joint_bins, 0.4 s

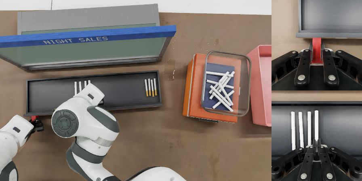R joints 50 46 -1 -71 -14 128 55, 538 187 36, 28 2 -96, 8 -100 0, 7. L joints 0 -14 -6 -163 2 169 -10, 449 401 44, 34 3 -94, 8 -100 0, 18. Camera 446 18 877, 15 -2 -99, 0 -100 2

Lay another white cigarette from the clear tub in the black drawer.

128 129 128 130 128 127 128 65 128 128 128 128 128 128 128 0
